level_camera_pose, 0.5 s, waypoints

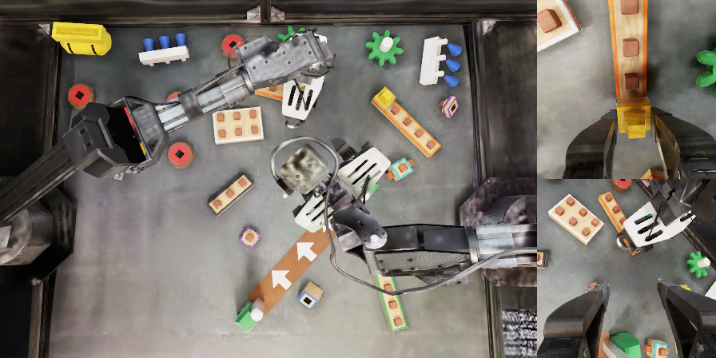R 79 677 123, -21 72 66, 69 -37 62, 45. L 66 826 269, 2 100 8, 25 -8 96, 30. Camera 861, 0 99 12, 100 1 0
R520669281479572566569463562045 L517706317502600508525492596030

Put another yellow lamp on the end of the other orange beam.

R520669281479572566569463562046 L516711317499600507526494596000
